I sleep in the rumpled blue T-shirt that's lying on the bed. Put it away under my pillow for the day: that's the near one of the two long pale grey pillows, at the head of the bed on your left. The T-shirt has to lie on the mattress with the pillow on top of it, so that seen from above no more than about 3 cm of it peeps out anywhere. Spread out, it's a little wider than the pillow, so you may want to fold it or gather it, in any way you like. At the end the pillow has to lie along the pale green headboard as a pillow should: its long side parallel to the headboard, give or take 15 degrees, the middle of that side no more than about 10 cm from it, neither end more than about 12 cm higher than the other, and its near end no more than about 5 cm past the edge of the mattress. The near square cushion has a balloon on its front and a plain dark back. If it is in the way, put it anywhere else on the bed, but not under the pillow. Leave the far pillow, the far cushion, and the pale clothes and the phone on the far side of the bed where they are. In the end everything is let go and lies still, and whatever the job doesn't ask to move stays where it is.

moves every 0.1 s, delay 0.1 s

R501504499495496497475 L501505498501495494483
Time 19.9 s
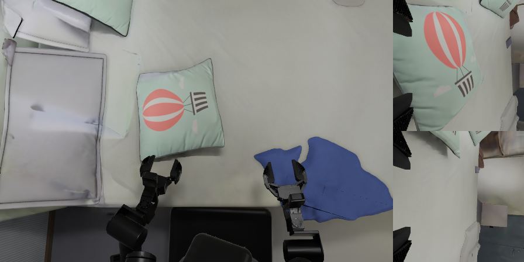C580 R560782269490528595599500510083e570757123 L447779272516556581598501481083e420770153

R502509499490493494475 L503510496502490487483
R504506501489492492478e544502521 L504517491501488484486
R503505501489491492488e546502525 L504517490501489484492e508480458
R505505501489491490500 L505517490501489484500e503479463
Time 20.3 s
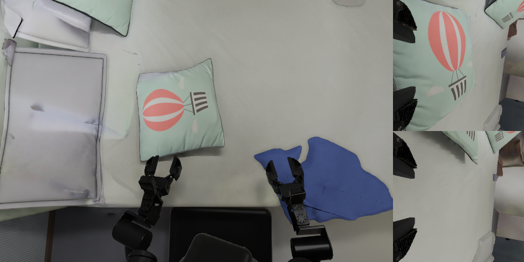C580 R561787268484543589598495521059e580758128 L448781271513549586598483494066e427767141

R504505501489492491500 L504519490501489485500
R503504501490491492500 L505518491501489485500
R504505501490491493500 L506517492501488484500e514486478
R505506501489492492500 L506515493502488484500e508487483
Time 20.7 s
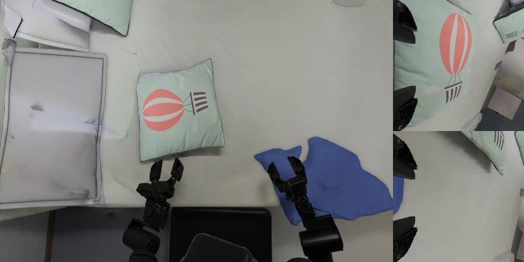C580 R562791267479560577593488535058e593760141 L449786269509544589592462509065e433760129

R504506502489492492500 L507517492502490484500
R503506502489491492500 L507517493502490484500
R503507501489491492500e527490549 L505516494501489484500e513494492
R503508501488492492500e525487549 L506515495502489483500e506495495
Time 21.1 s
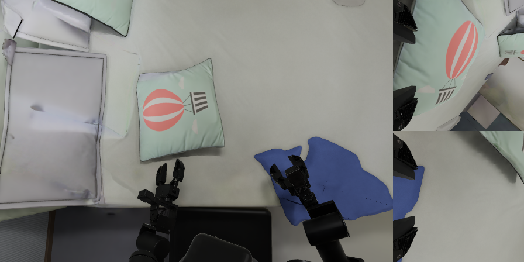C580 R563795266477575562586486549058e604759159 L451792267504539592578441521065e439756123

R506509501488493491500 L507516495502490484500
R506510501488493492500 L508517496502491483500
R511511500487493491500 L507516497503490483500e500502502
R510514498487495491500 L507516498503490484500e497504504
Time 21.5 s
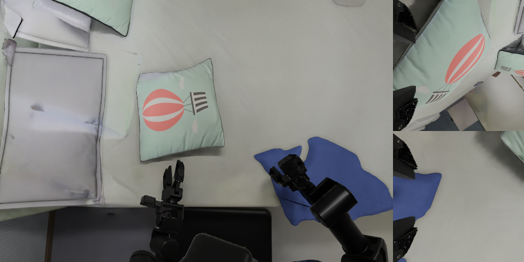C580 R563799264479588544578488561058e615748179 L452797265498535594557424530065e443755122

R506516494487495491500 L511515499503492483500
R503521486489501493500e503483528 L510514500503492483500
R502524480491507495500 L507514501503492484500e500508508
R500519484493505497500 L506509501502495490500e491507508
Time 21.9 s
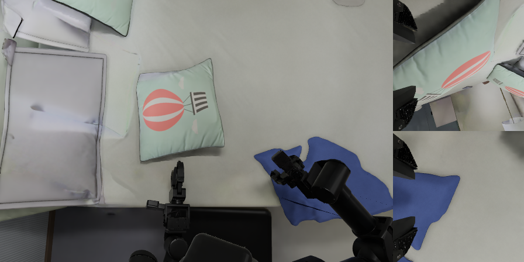C580 R565806260488595528576490564058e620738192 L455803265493532595533411532065e444757124

R497516484498509500500 L507509501502495490500
R495516479502515502500e515485478 L508512502504493485500
R497514479500509501500e514482485 L506509501502495490500e496507508
R498512480499507500500 L505508501501496492500e492507508
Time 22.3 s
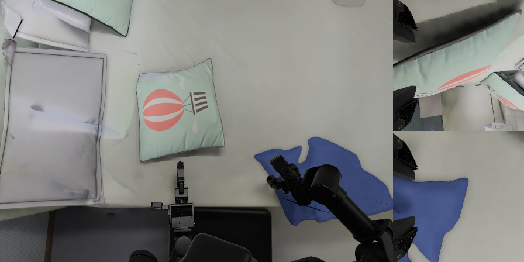C580 R564813253492596528585492553058e621737188 L457808265490530595514406531065e445760127

R495512483501510501500 L506508502503496490500
R496514480500509501500 L506509501503495490500
R497508488500505501500 L503505501501497494500
R499505491500504501500 L503504501501498495500e486507509
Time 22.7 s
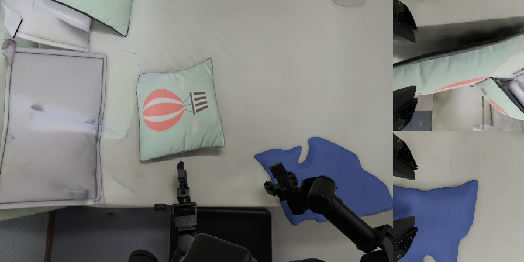C580 R562817247494595529590493542058e623736183 L459811265488528595501404529065e445762129

R499505492501505501500 L502504501501497494500e481508511
R499507490500505500500 L505503501501498495500
R498506491500504500500 L505502501501499496500
R497505493500504501500 L502503501501498496500e490505508
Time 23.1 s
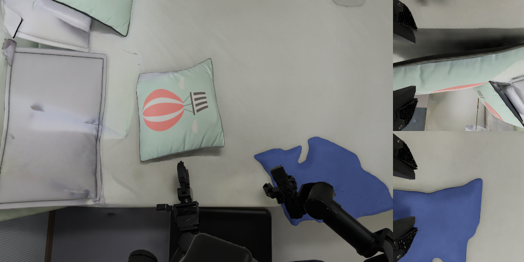C580 R562819244496595531593493536058e624735180 L459812265487528595492404528065e441764132

R498504493500504501500 L502503501501498496500e486507511
R499504494501503500500 L504502502502499497500
R499504494500503500500 L504502501501499497500
R499503495 L501502500e493503506
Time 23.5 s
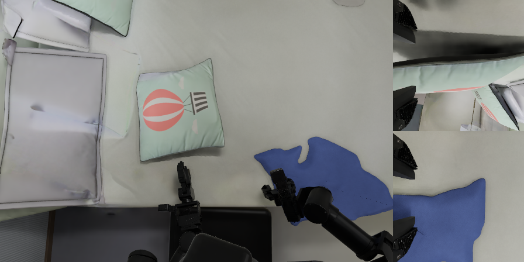C580 R561821242497595531595493531058e624736178 L460814265486528595487404526065e438765134

R499501498 Le491503506
L501498502
L502499501
hold
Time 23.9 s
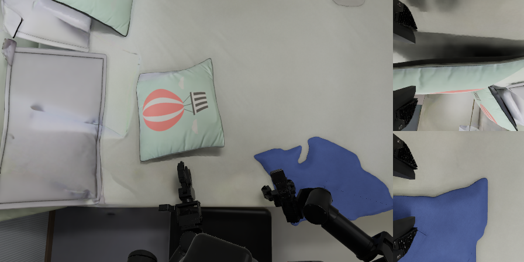C580 R561821241497595531595493530058e624736177 L460814265485528595485405526065e437766136

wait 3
R501504500 L498504514
R501508500501499500500 L495507528
R501509499 L494506533
R501506498 L496503522e486511526
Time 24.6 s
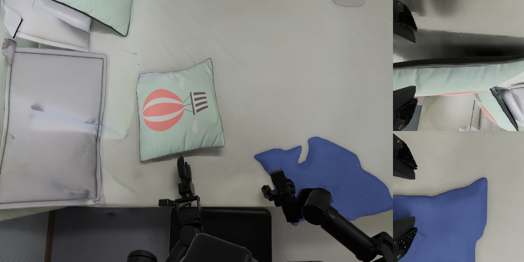C580 R561823241497595532595493530058e624736177 L460816272486528595486405526065e436769141

R501505499 L497504517e483509525
R501506500 L499503518
R501506499499499500500 L499502517
R501504500 L498503514
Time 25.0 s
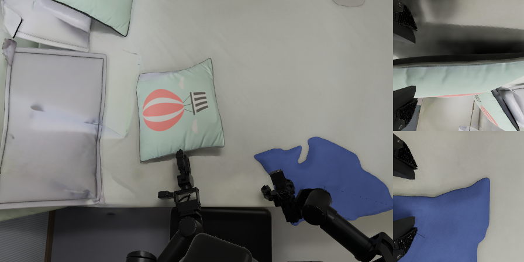C580 R561825241496595532595493531058e623737176 L458817280485528595485404526065e433772150

R501503501 L498503511e489504517
R501502501 L498502509e487503517
R501502500 L500501508
R501502500 L500501507
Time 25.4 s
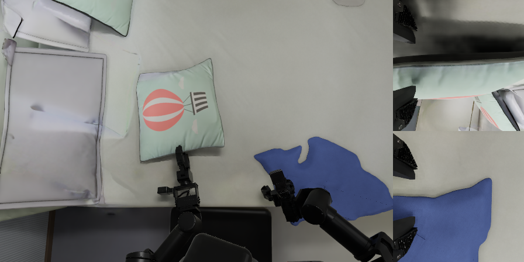C580 R561826241496595531595494531058e623737176 L457819284485528595485405526065e430774156

R501503500 L499502507
R501503500 L499502507e493501511
R501502500 L499501504e491501511
L500500502
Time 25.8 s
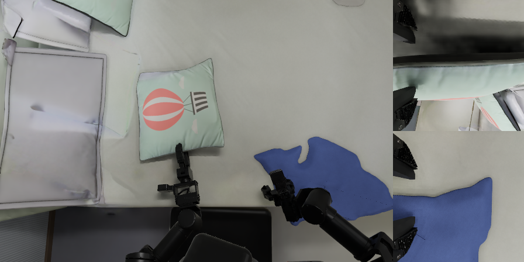C580 R561827241496595531595493531058e623738176 L457819286485528595485405526066e429774159

hold
hold
hold
R500503500
R500505500
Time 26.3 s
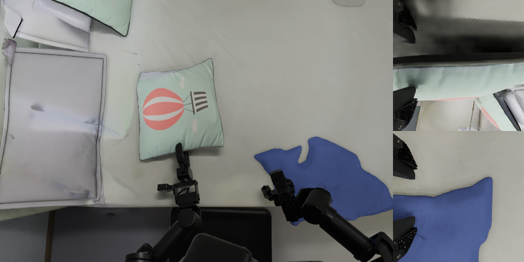C580 R562827241496595531595493531058e623738176 L457819287485528595485404526066e428774160

R500506499
R500506499
R500507499
R500507499
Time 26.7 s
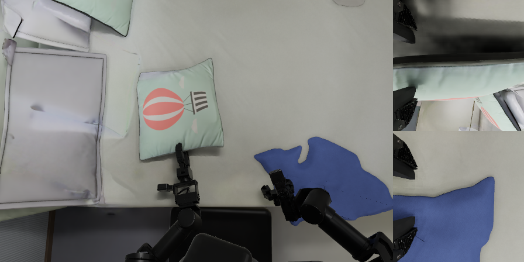C580 R562829241496595531595493532058e622739176 L457819287485528595485404526066e428774160

R500507499
R500506500
R500506500
R500506500
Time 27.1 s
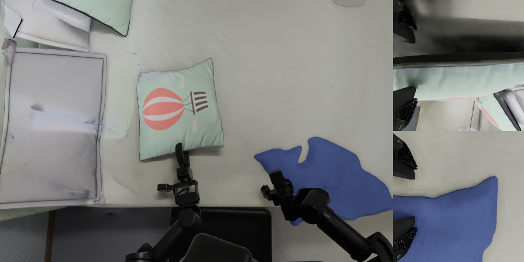C580 R562832241496595531595493532058e621740176 L457819287485528595485404526066e428774160

R500507500
R500500500
R500500500
hold
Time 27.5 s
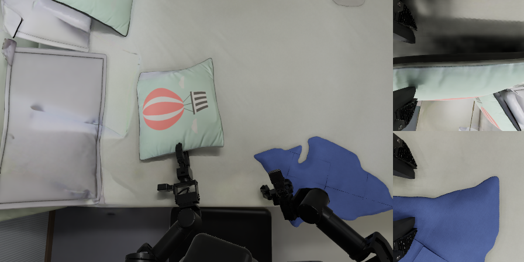C580 R561833241496595531595494531059e621741176 L457819287485528595485404526066e428774160

hold
hold
hold
R500500500501500500460
R500500500501500500460
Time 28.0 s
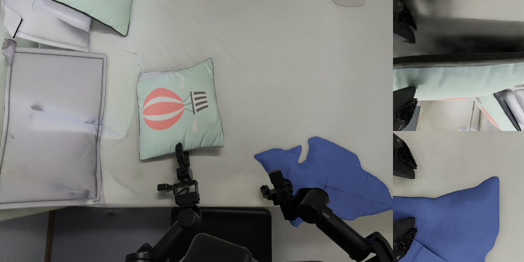C580 R561833242496595532595493531056e621741176 L457819287485528595485405526066e428774160

R499501498499500500460
R498502494498500501462
R502503495498500500472
R505504495499500499478
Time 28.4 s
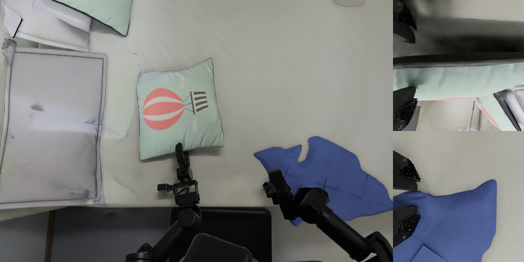C580 R560831243495594533595495532019e621741176 L457819287485528595485405526066e428774160

R507504494499500498486
R506503494498500498491
R505503495499500498491
R504503496499500499491
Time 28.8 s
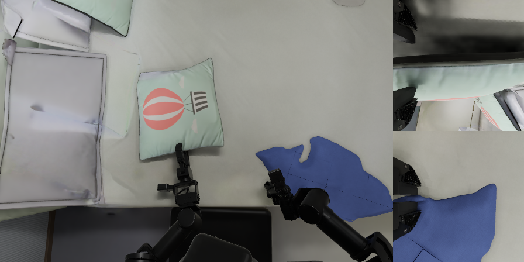C580 R560831242495594533595494531010e621740176 L457819287485528595485405526066e428774160

R504503496
R504502496
R503501496
R503501495e498503499
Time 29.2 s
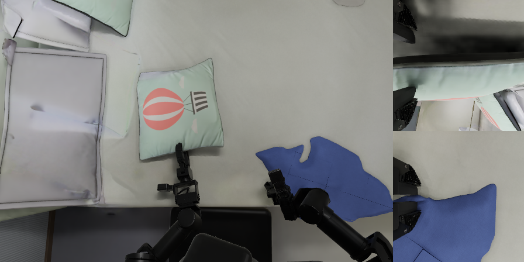C580 R561831242495594533595494531010e621740176 L457819287485528595485405526066e428774160

R500500500500500500491
R500500500
hold
hold
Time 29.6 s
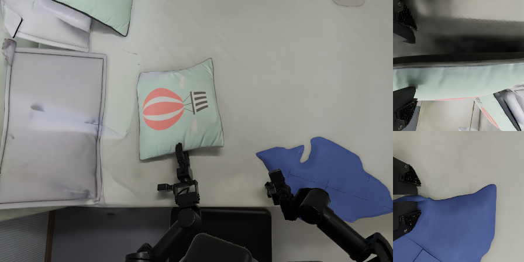C580 R561831242495594533595494532010e621741175 L457819287485528595485405526066e428774160

hold
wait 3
L500500500501500500460
L500500500501500500460
L500502499500500500460
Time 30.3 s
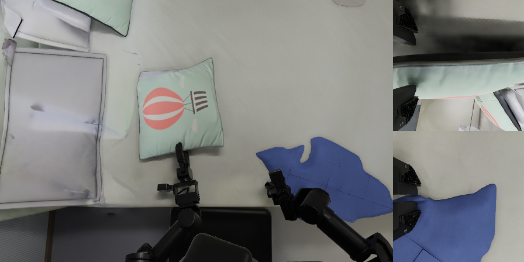C580 R561831242495594533595494531010e621741175 L457819287485527595485404525053e428774160

L500501500500500500460
L500502500500500500468
L500502499499500500472
L500502499499500500473
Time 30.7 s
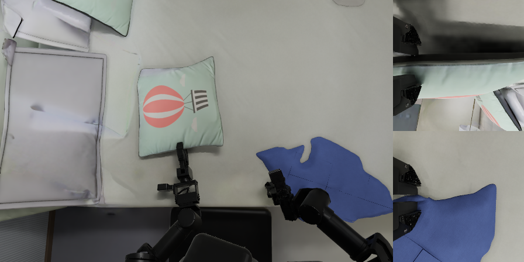C580 R561831242495594533595494531010e621741175 L457819287485527595486404525028e428774160

L500502499500500500473
L500503499500500500473
L500502499
L500502499
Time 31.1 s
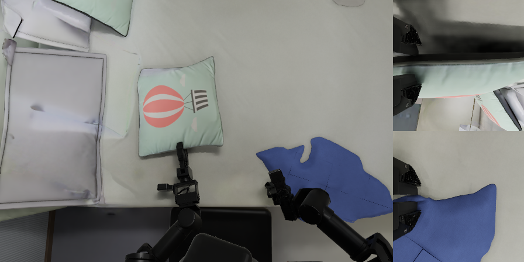C580 R561831242495594533595494531010e621741175 L457819287485526595486404524027e428774160

L500502499
L500502499
L500502499
L500502499
L500502499
hold
R495493505499502501491 L500487503504500501490
R491486510498503502491 L501472507508500501490
R488481517500504502491 L501462510510500501490
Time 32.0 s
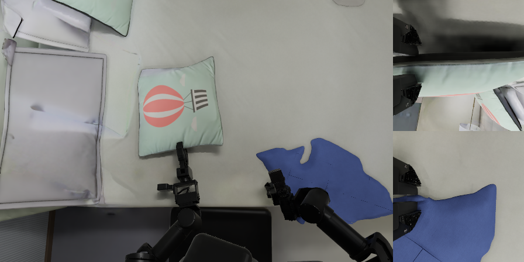C580 R560830242495595530595495530010e621741176 L457816288485524596486403522026e428774160

R493487516501503501491 L500473507507500501476
R491487515501503502491 L501475515507501502478
R489483516500504502491 L502471524509503502479
R486481518500504503491 L502465529510503502480e490502522
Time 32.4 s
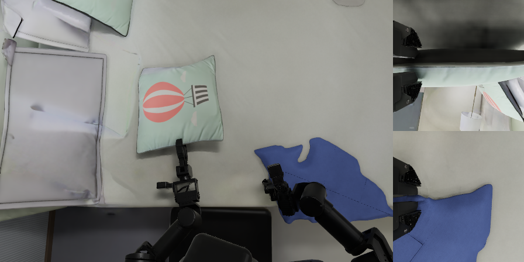C580 R556825246495596529597498526010e618744180 L458808291486517598487402515021e428775162

R486485520500505503491 L501474533508504501480e491501527
R485488521500506503491 L503482538505505501490
R483489521500506504491 L503486540504505501490
R489493515500503503491 L500486526504503501490
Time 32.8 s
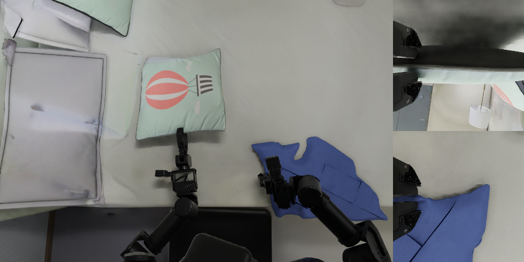C580 R551820252493596528598502519010e615749185 L460804304493512599488401511020e425775171

R489496515500503503491 L501486526504503501490
R485498518500505503491 L503488534503504500490
R481497521500506504491 L503485541504505500490
R488497514500504503491e496500512 L501486526504503501490
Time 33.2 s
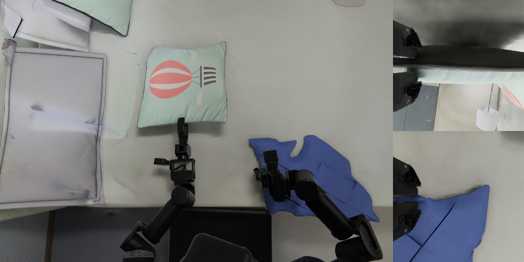C580 R546819257491596527599506513010e611752189 L461804315498512599489401512021e424775180

R489497515500504503491e497498513 L501486526504503501490
R486498518500504503491 L503488533503505500490
R481498520500505504491 L503486540504505500490
R488498513500504503491 L500486526504502501490
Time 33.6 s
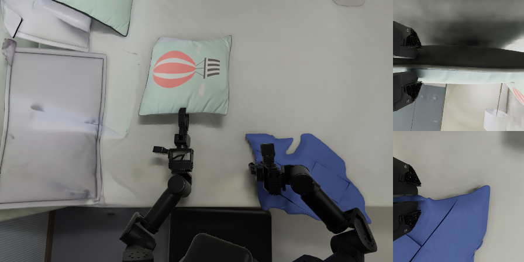C580 R540819263488596526599510508010e607753194 L462804326505512599489401512020e424774189

R488500513500503503491 L501486526504503501490
R485502517500504504491e492502512 L505488534503505500490
R480502520501505505491e490502514 L505486541503505500490
R489500514501503502491 L503486526503503500490
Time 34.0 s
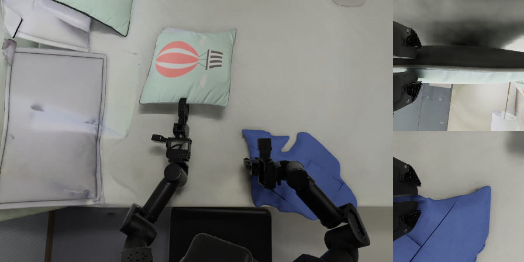C580 R535820268485595526599515502010e604756198 L463804338510512599490401513019e425772199

R489505511500502502491 L503496522501502500490
R487510514500503503491 L504508526498503501490
R484511515500504504491 L504509529498504501490
R490505511501503502491 L503505518
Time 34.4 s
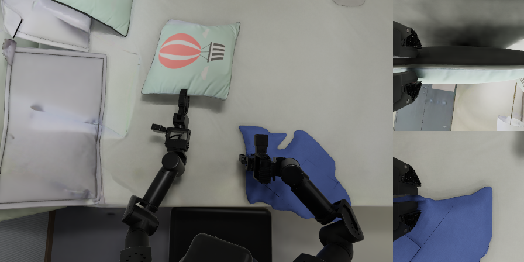C580 R530824272483595527598518499010e600757200 L464807348514515598491402516020e428768208

R492504509501502502491 L502507511498501501490
R492505509 L503511509497501501490
R492505509500502502491 L503511508497501501490
R493503508 L502510506497501501490
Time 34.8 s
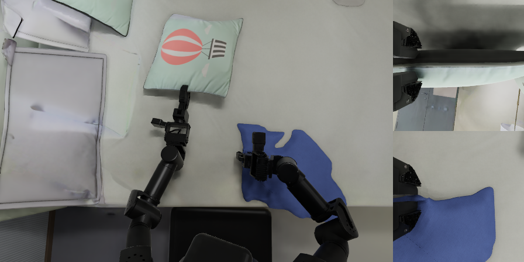C580 R527827275481594527598521496010e597759201 L464811353515518597492402520020e431766214

R494502507 L502509504
R495501507 L502508503498500501490
R495500507501501502491 L502507502498500501490e499494508
R495500506 L502507503498501501490e498494509
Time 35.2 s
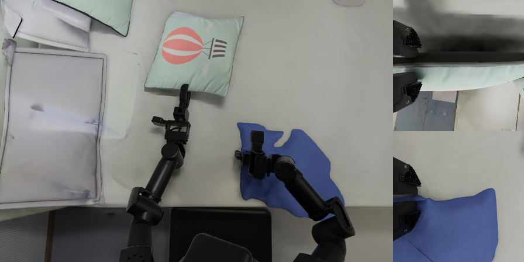C580 R526829276480594527598522495010e595760202 L464815354515522596492403523022e433764218

R496500506 L501506503
R496500506 L501506502498501501490
R496500505 L502505501
R497499503 L502504500
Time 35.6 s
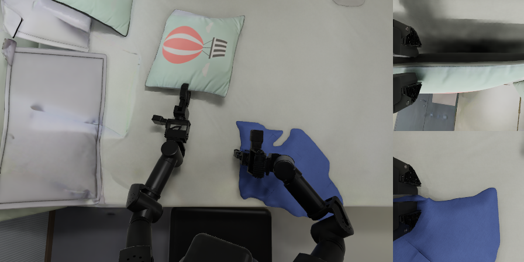C580 R525830277480594527597523495010e594760203 L464816356516523596493403525023e433762220

R498498503 L502504498
R498498503 L502504498
R498498503 L502504498
R498498503 L502504498
R499499502 L502504498
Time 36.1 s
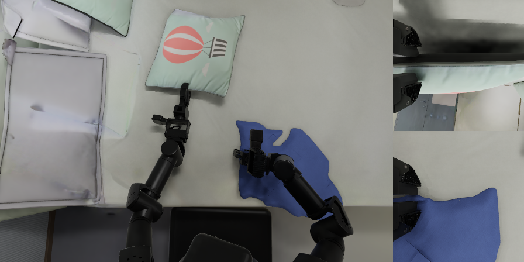C580 R525830278480594527597523495010e594760203 L464816356516524596493403525023e433762221

L502503498
L502503498
L502503498
R500499501500501500532 L502503498500500500535
R500499500500501500532 L502503498500500500535
R500500500500500500527 L502501499500500500530
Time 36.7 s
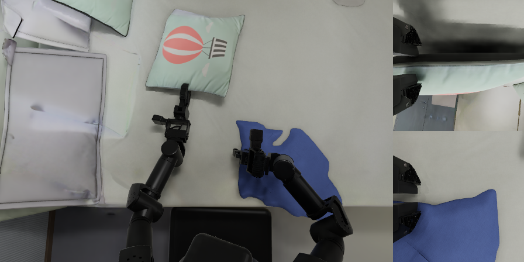C580 R524829278479594528597523494021e594760203 L464818355516525596493404526035e433762221

R501501500500500500512 L501496502501500500514
L500496502
L500496502
L500497501
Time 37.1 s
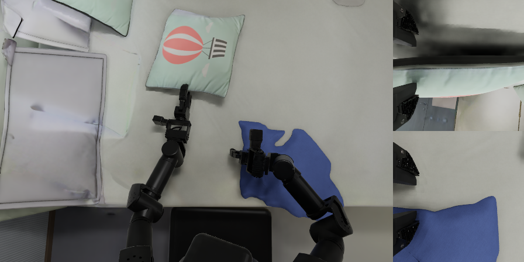C580 R524829278479594528597523494040e594760203 L465818355516525595494404526057e434762220

hold
hold
hold
R504486499 L497498486
R507473499 L495495471
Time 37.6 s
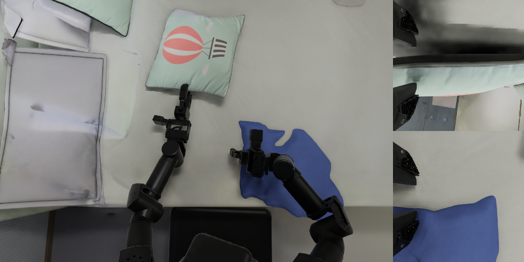C580 R524829278479594528597523494040e594760203 L465817355516524596493404525057e433763219

R506465502 L493499461
R501475503 L496501473
R505475503 L495499475
R510471499 L493495469500500501500
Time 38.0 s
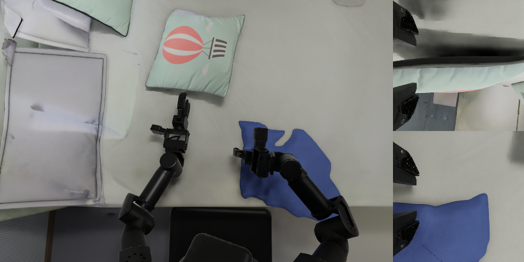C580 R527819278480594527597523494040e597757204 L463815343516524596493403525057e423767207

R514466502502500500500 L490497463
R507477502 L495500474
R512483501503499500500e519483500 L491497477499499502500
R521483498503499500500e527477496 L486491473500498504500
